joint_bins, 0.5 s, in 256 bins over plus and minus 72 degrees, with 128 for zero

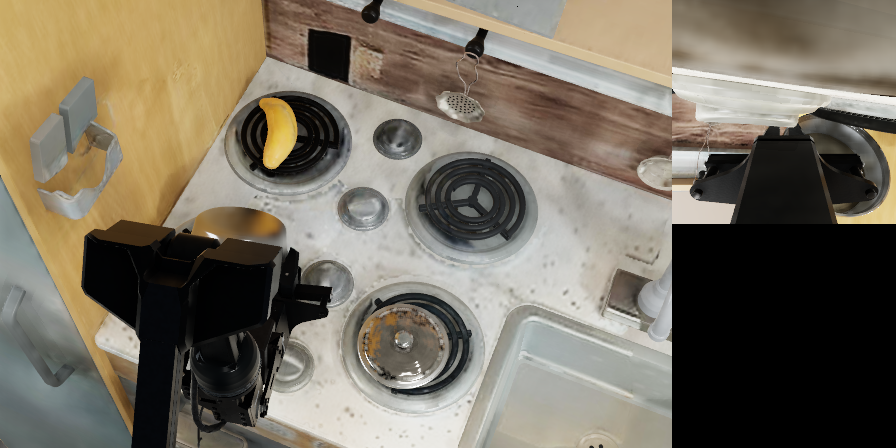R joints 14 45 44 1 -72 173, 361 85 40, 93 22 -29, -26 96 -13, 7. Camera -28 -149 864, 47 22 -86, 43 -90 0

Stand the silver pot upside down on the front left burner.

129 128 128 129 127 128 0
